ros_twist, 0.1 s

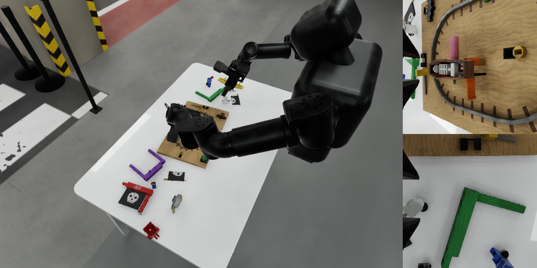R 480 -280 114, 37 -14 -92, 9 -98 18, 42. L 545 8 132, 13 -67 -73, 99 16 3, 22. Camera 49 745 1082, 31 -55 -78, -87 -50 0

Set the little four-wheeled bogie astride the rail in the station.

right_twist: {linear: {x: -0.004, y: -0.152, z: -0.035}, angular: {x: -0.49, y: 0.16, z: -0.07}}
right_gripper: {position: 0.042}
left_twist: {linear: {x: 0.000, y: 0.000, z: 0.000}, angular: {x: 0.00, y: 0.00, z: 0.00}}
left_gripper: {position: 0.023}
